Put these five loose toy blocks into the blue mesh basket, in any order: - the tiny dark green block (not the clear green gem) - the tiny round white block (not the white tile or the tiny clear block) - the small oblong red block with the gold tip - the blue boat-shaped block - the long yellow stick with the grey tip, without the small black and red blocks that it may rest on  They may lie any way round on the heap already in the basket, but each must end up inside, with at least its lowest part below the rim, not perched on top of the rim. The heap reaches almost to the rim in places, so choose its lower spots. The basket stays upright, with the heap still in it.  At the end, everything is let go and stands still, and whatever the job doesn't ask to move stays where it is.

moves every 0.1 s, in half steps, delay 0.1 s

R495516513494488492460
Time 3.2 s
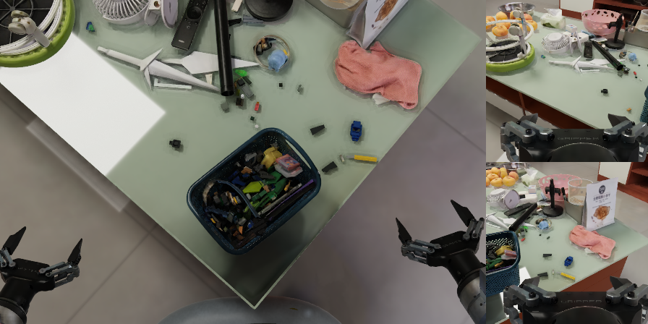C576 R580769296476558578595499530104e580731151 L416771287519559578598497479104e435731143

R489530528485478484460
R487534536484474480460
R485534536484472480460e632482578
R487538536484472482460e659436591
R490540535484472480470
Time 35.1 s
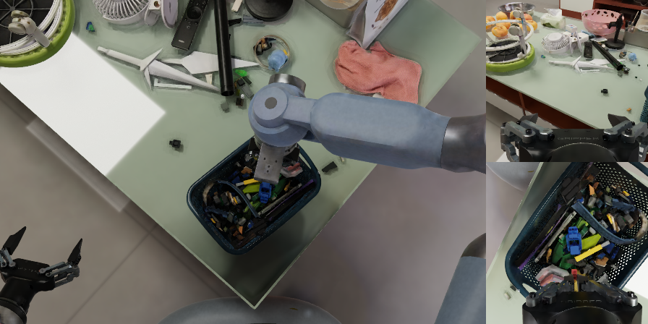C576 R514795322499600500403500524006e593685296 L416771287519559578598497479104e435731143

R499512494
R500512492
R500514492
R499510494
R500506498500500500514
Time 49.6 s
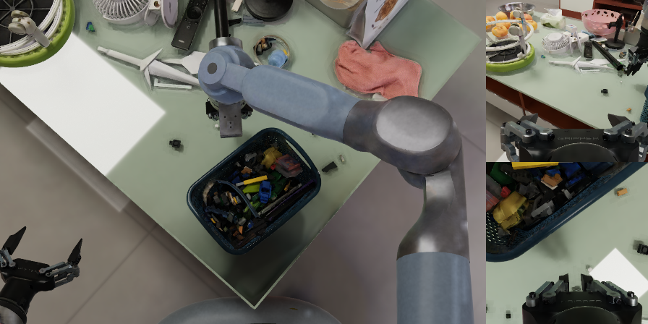C576 R493812352499600507400499494019e563699303 L416771287519559578598497479104e435731143

R475508492504496501500
R481504495
R482504496504498501500
R486504499504496501500
R487504495504496501500
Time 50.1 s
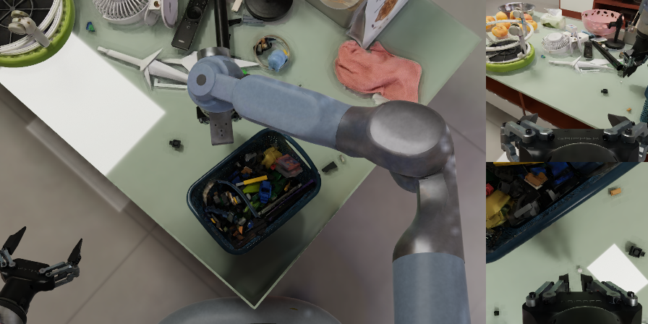C576 R488813351498599511400499491019e561701302 L416771287519559578598497479104e435731143

R487504495
R489504495e499518496
R494502499e501516496
hold
hold
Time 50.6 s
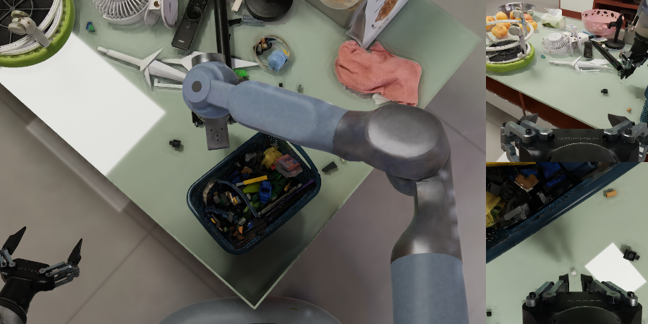C576 R486814350498599513401499489019e560704302 L416771287519559578598497479104e435731143

hold
R501514504502500499500
R501528506
R498530501
R500524502
R500516502
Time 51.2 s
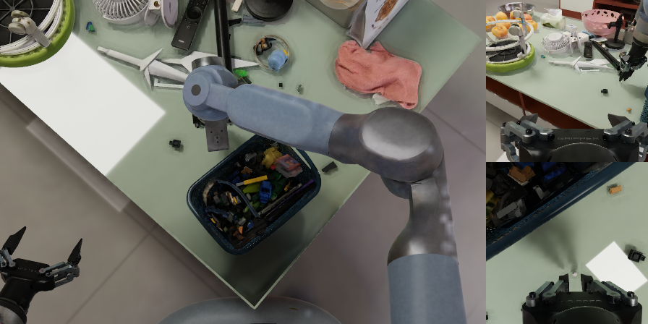C576 R486818351498599514401500490019e559706301 L416771287519559578598497479104e435731143

R500512500
R498506500500498500481e501514496
R498504500500498500481e501514496
R499504498498500500490
R500502500500500500495
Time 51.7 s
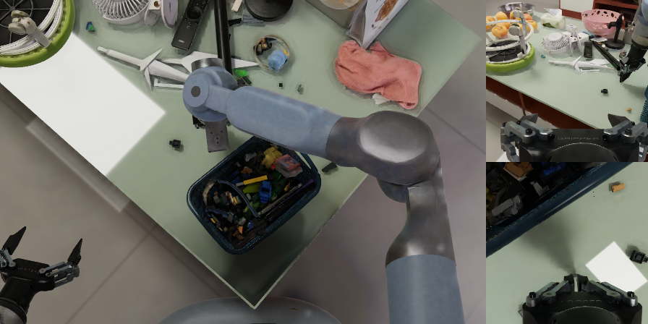C576 R486820352498599514401500489006e558708300 L416771287519559578598497479104e435731143

R500502498500500500495
R500502498500500500495
R500488498
R500474498
R498442501
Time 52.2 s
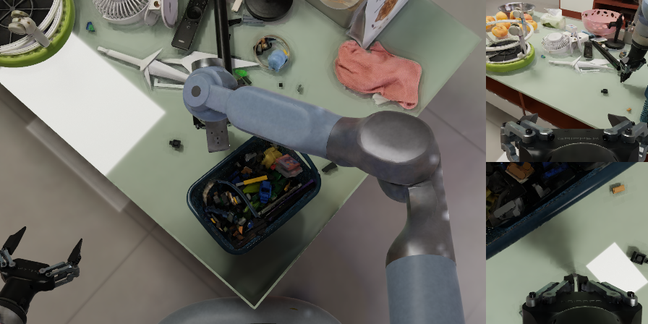C576 R486819351499599513401500489006e559707301 L416771287519559578598497479104e435731143

R497418505
R494394507
R495382505e529456507
R492422506e518476502
R491472502
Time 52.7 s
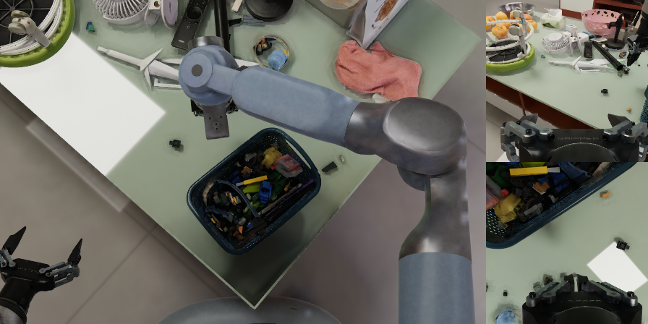C576 R487798351499599513401501489006e564699302 L416771287519559578598497479104e435731143

hold
hold
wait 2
R507472487498506501495
R516446475498512501495
R525446465500516502495
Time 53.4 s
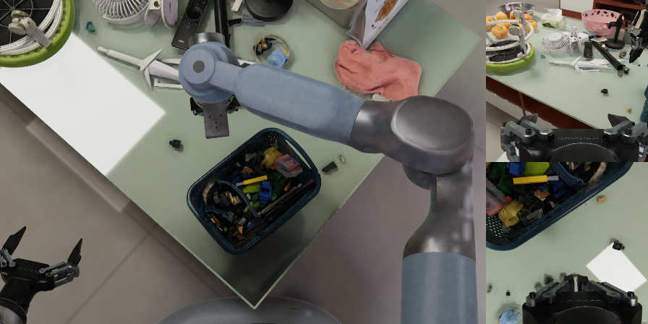C576 R488794349499599512400500492006e567697302 L416771287519559578598497479104e435731143

R530462450498516501495
R533474448496516501495e545466494
R532482450498516501495e543462494
R541490448498518500495
R542498444496516499495
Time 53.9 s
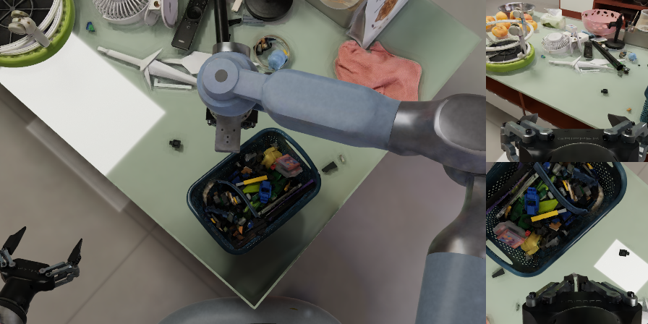C576 R497786338500600510400499509006e579690301 L416771287519559578598497479104e435731143

R540502446498516501495
R542508442498518501495e545476484
R540512442496516501495e540472487
R541512448496516499495
R541518450496518501495
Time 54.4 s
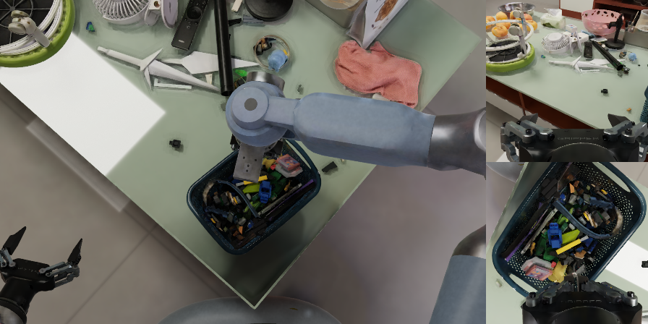C576 R508788324501600506403499525006e590687297 L416771287519559578598497479104e435731143

R536522451496516501495
R522516466498510501495e518488492
R514520477498506500495e507486497
R515522487500506498495
R513524487
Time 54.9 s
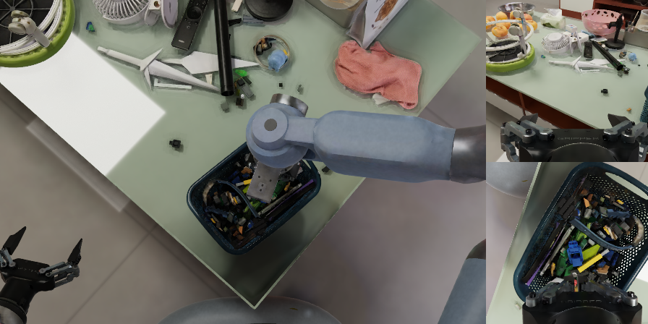C576 R514792316501600504407500536006e596686294 L416771287519559578598497479104e435731143

R511520486500504502495
R509516488
R508514492498504500495e500494500
R504512493e495492503
R504508499
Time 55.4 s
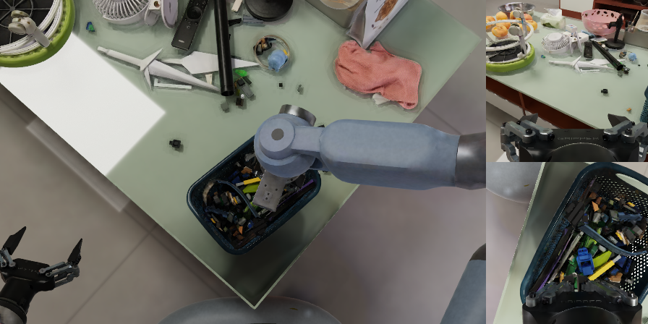C576 R517797312501600502408500539006e598687293 L416771287519559578598497479104e435731143

R505510497502502500495
R505510495500504500495
R505508495
R502504499500502500514
R502504500500500500509
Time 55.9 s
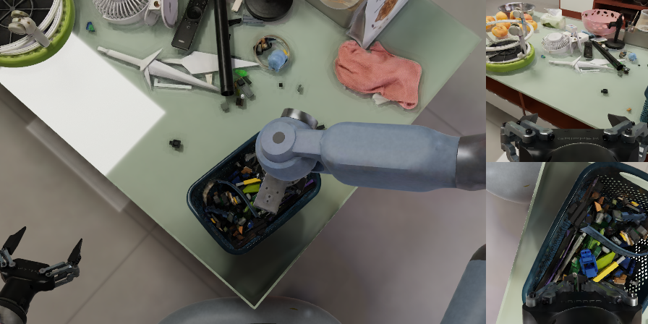C576 R518798312501600503408500540007e598687292 L416771287519559578598497479104e435731143

R500502500500500500506
hold
hold
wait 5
R500472500
R500444500
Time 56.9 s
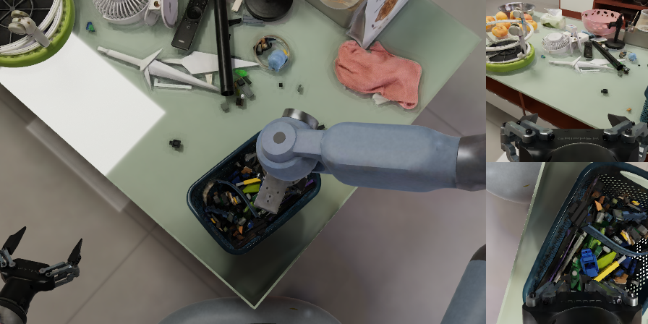C576 R518798311501600502409500540015e599687292 L416771287519559578598497479104e435731143

R503414505502500500540
R507402506502500500540
R517400508501498502540
R526404510501498502540
R535418510502500500540e532440470
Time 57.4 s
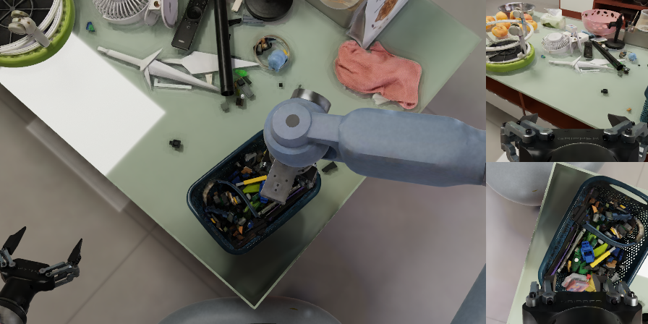C576 R521777312501600502409500540062e604677289 L416771287519559578598497479104e435731143

R535428510502500500535e527438472
R525460508502500499520
R509486504500500498508
R501500496
hold
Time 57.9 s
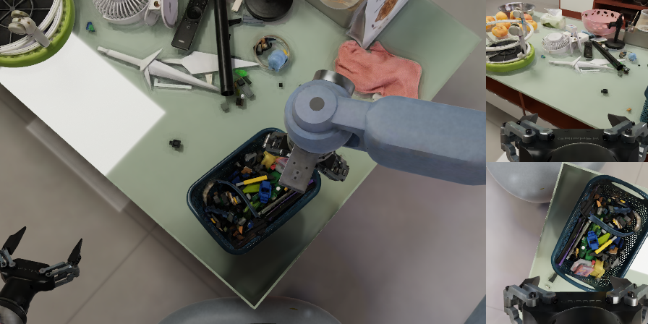C576 R527766314501600503409500541103e609668285 L416771287519559578598497479104e435731143

hold
hold
hold
hold
hold
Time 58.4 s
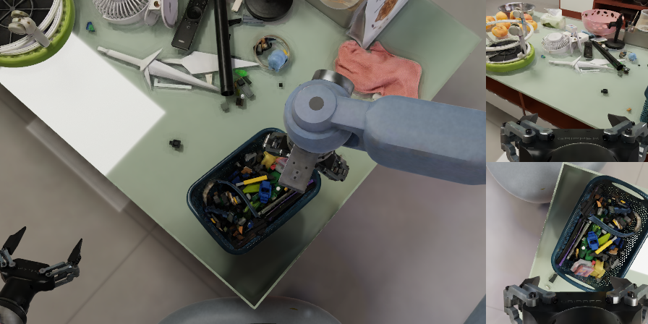C576 R527766314501600503409500541103e609668285 L416771287519559578598497479104e435731143

hold
hold
hold
hold
hold
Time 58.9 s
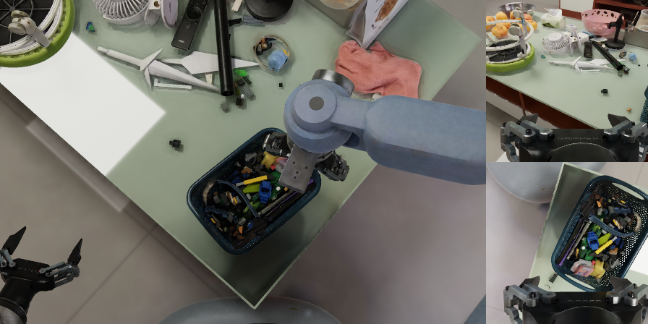C576 R527766314501600503409500541103e609668285 L416771287519559578598497479104e435731143

hold
hold
hold
hold
hold
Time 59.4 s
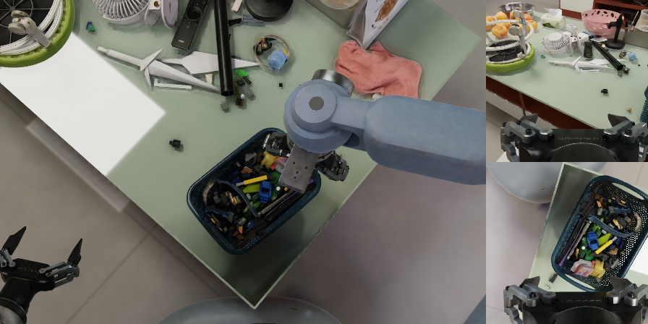C576 R527766314501600503409500541103e609668285 L416771287519559578598497479104e435731143

done
